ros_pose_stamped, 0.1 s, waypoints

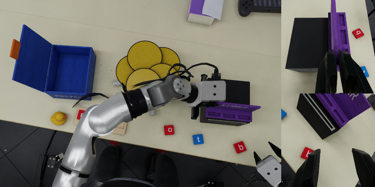R 197 -331 151, 74 28 -62, 64 -57 51, 43. L 306 -186 159, 3 -79 -61, -100 -5 2, 6. Camera 134 -1 846, 24 4 -97, 16 -99 0
right_pose: {position: {x: 0.1967, y: -0.3309, z: 0.1505}, orientation: {x: 0.775, y: 0.455, z: 0.432, w: 0.073}}
right_gripper: {position: 0.0433}
left_pose: {position: {x: 0.3064, y: -0.1859, z: 0.1589}, orientation: {x: 0.654, y: -0.616, z: 0.311, w: 0.309}}
left_gripper: {position: 0.0060}

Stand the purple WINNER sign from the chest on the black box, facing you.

right_pose: {position: {x: 0.1974, y: -0.3302, z: 0.1505}, orientation: {x: 0.776, y: 0.454, z: 0.431, w: 0.073}}
right_gripper: {position: 0.0437}
left_pose: {position: {x: 0.3112, y: -0.1888, z: 0.1594}, orientation: {x: 0.651, y: -0.620, z: 0.315, w: 0.304}}
left_gripper: {position: 0.0000}
